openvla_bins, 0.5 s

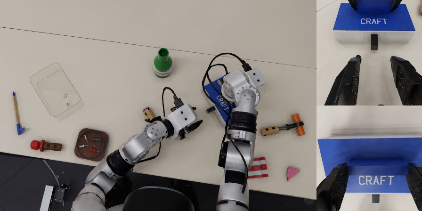R 213 -23 957, 15 17 97, 47 85 -23, 64. L 110 29 942, 77 -28 58, 48 85 -22, 36. Camera 970, 0 -25 -97

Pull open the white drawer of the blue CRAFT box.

129 128 128 129 129 128 73 147 122 145 120 120 134 111
